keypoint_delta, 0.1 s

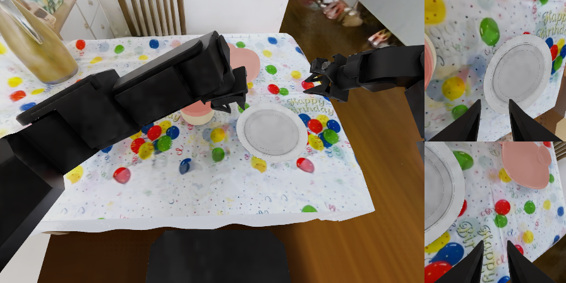R 271 379 401, -45 74 50, 15 -48 86, 29. L 59 366 314, 42 91 5, 91 -42 -6, 34. Base. Camera 473, 0 86 50, 100 0 0

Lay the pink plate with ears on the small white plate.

R447503521510507497499497503 L475492510491505515480501523 B500500500
